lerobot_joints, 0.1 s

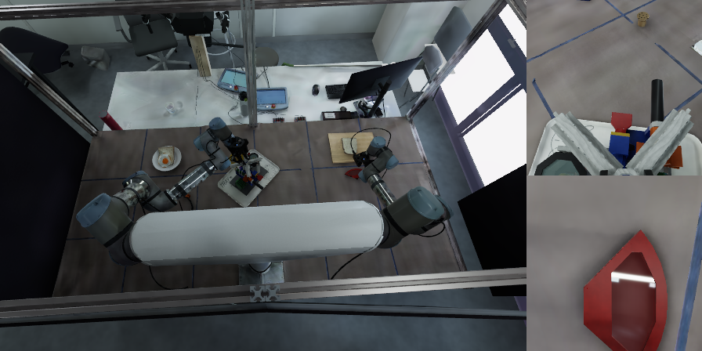R joints 71 -80 71 -70 133 -79, 546 -724 48, -9 -1 -100, 98 17 -9, 87. L joints -52 -142 -77 -104 -153 61, 551 52 263, -29 -43 -86, -82 57 -1, 32. Camera -192 -6 1651, 42 -3 -91, -7 -100 0
{"right_j1.pos": 70.7, "right_j2.pos": -80.3, "right_j3.pos": 71.0, "right_j4.pos": -69.6, "right_j5.pos": 132.6, "right_j6.pos": -78.7, "right_grip.pos": 99, "left_j1.pos": -52.1, "left_j2.pos": -141.6, "left_j3.pos": -76.8, "left_j4.pos": -103.7, "left_j5.pos": -152.8, "left_j6.pos": 61.2, "left_grip.pos": 37}

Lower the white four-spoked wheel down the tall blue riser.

{"right_j1.pos": 70.7, "right_j2.pos": -80.3, "right_j3.pos": 71.0, "right_j4.pos": -69.6, "right_j5.pos": 132.6, "right_j6.pos": -78.7, "right_grip.pos": 100, "left_j1.pos": -52.0, "left_j2.pos": -142.7, "left_j3.pos": -75.8, "left_j4.pos": -100.3, "left_j5.pos": -153.6, "left_j6.pos": 67.2, "left_grip.pos": 0}
